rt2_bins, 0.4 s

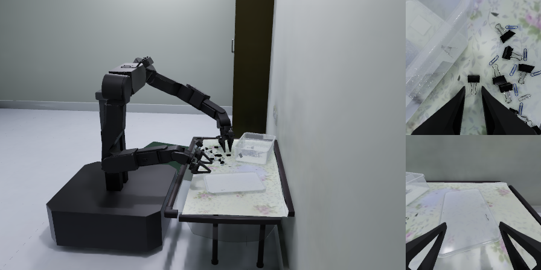R 438 -217 105, 93 1 -37, 2 -100 1, 99. L 502 185 26, 18 -40 -90, -91 -41 0, 30. Camera 598 -1754 828, -12 93 -34, 99 12 0

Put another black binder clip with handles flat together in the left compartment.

0 128 128 128 128 128 128 2 128 128 124 128 128 128 175
